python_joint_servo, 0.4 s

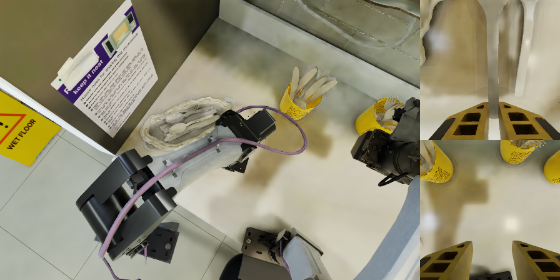R joints -22 72 78 -77 -4 -10, 219 -316 228, 31 -12 -94, -38 -93 -1, 38. L joints -36 102 65 -53 -4 -33, 221 -23 37, 5 5 -100, -23 -97 -6, 8. Camera 63 12 760, 28 1 -96, 9 -100 1
right.servo_j([-0.382, 1.257, 1.366, -1.350, -0.071, -0.167])
right.gripper.move(0.038)
left.servo_j([-0.622, 1.783, 1.136, -0.925, -0.072, -0.571])
left.gripper.move(0.008)

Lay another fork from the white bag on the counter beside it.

right.gripper.move(0.039)
left.servo_j([-0.630, 1.786, 1.161, -0.924, -0.102, -0.594])
left.gripper.move(0.001)
